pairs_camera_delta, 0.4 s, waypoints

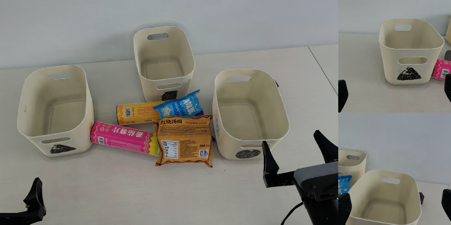R 261 64 552, -14 -80 58, 98 -21 -5, 105. L -331 162 543, -13 -61 78, 98 -17 3, 105. Camera 728, 0 -57 -82

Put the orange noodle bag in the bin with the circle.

R: position x=-49 y=-20 z=+7 rotation rx=+1.5 ry=+14.7 rz=-26.3
